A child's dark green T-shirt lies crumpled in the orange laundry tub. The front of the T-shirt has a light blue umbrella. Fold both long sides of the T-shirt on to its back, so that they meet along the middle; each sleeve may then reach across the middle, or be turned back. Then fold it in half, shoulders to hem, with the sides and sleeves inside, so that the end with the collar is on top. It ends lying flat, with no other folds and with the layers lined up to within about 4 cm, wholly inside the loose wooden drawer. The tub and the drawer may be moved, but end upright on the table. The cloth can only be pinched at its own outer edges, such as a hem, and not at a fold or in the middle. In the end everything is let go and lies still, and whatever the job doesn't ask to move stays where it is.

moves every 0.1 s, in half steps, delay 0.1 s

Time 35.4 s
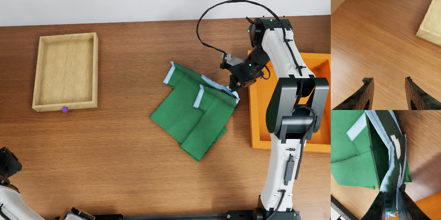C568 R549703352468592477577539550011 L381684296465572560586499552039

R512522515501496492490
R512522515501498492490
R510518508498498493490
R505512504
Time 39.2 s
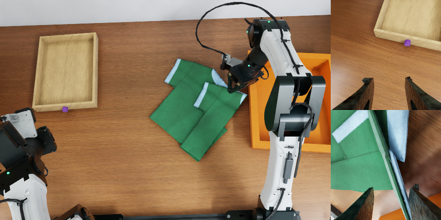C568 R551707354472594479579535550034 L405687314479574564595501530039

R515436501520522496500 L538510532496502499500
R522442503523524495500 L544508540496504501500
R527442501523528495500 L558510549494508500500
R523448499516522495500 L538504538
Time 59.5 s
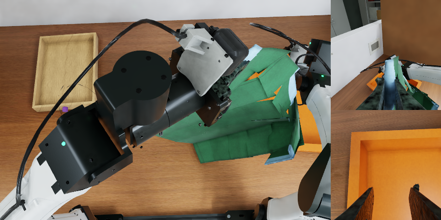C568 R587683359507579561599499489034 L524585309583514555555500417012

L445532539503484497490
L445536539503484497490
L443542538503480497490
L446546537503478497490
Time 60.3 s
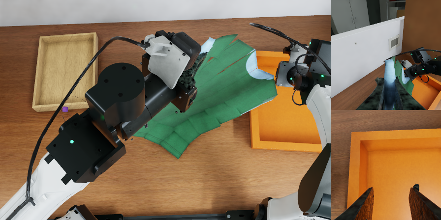C568 R587683359507579561599499489034 L512601322570511570571501429012

L451544532503478499490
L451548534503478497490
L451548534503478499490
L448552536497478497490
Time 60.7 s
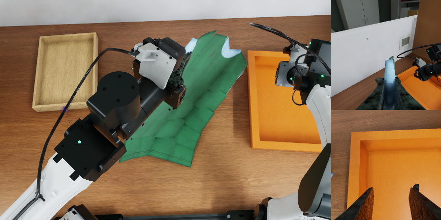C568 R587683359507579561599499489034 L506610329562509578578501437012

L450552536494476494490
L450550536493476489490
L450552536491476489490
L448556537489474488490
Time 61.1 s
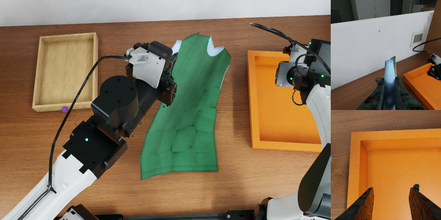C568 R587683359507579561599499489034 L499621335553511584585497447011

L449560540487474487490
L463542528490482491490
L466548533490482492490
L465556537490480492490
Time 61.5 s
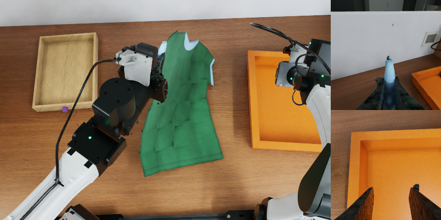C568 R587683359507579561599499489034 L493629340544512589590490457011

L456572544486476491490
L466560533487482494490
L464556532487482494490
L463554536490480491490
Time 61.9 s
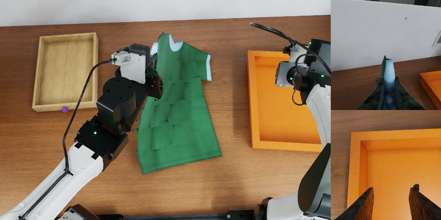C568 R587683359507579561599499489034 L488638345536515592593485467011

L456568544489476490490
L466560533487482494490
L462560532485486495490
L461556535485488493490
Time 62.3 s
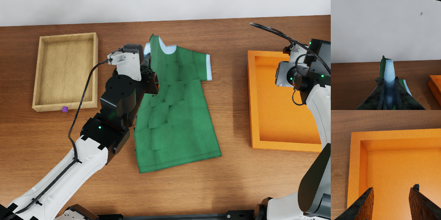C568 R587683359507579561599499489034 L483647351527518594595479477011

L456568544484488491490
L471558530485494493490
L474558527484498492490
L473556531482500490490
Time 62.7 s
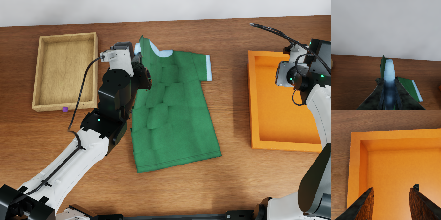C568 R587683359507579561599499489034 L476656357520524595596475486011

L465568541480500489490
L479548531486502491490
L481540532486504491490
L479536537487504489490
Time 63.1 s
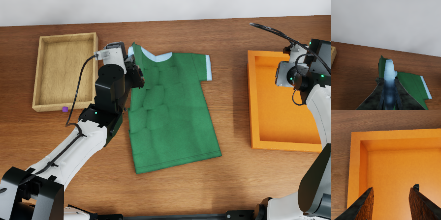C568 R587683359507579561599499489034 L470667362519533593595470491011

L467546550485500489490
L480526540491502489490
L482522541491502489490
L480522546491502489490
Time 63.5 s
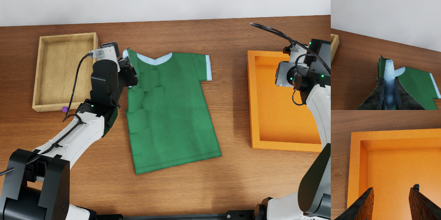C568 R587683359507579561599499489034 L465677367518541590594466497011

L471536556487502487490
L478528541490502491490
L480530540489502490490
L479530546489502488490
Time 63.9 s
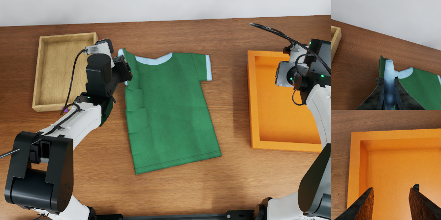C568 R587683359507579561599499489034 L460684372518546587593462501011

L467542554485500487490
L475532538489502490490
L479532539489502490490
L477534545489502488490
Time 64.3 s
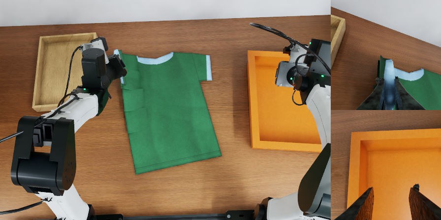C568 R587683359507579561599499489034 L454692378518552583591458506011

L470542553487502487490
L475536538487502489490
L480526534490502491490
L486514535494502492490
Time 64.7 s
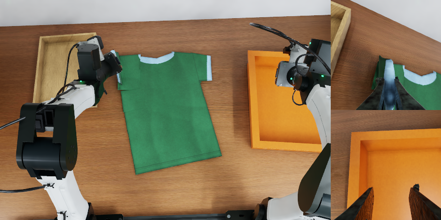C568 R587683359507579561599499489034 L450701383520558579589455511011

L484514535494502492490
L484518530494502494490
L485514527496502494490
L488510523496502494490
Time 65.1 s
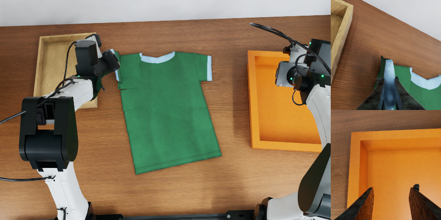C568 R587683359507579561599499489034 L447704387521560577587453513011

L489512520495502496490
L488514517495500496490
L490512518496500494490
L487510519496500494490
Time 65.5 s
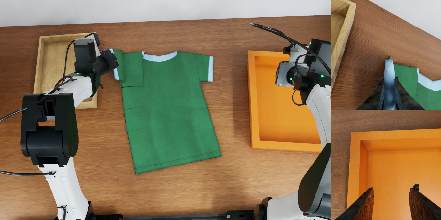C568 R587683359507579561599499489034 L446707389521562576587453514011

L491506516
L493500515
L496496511
L498496512
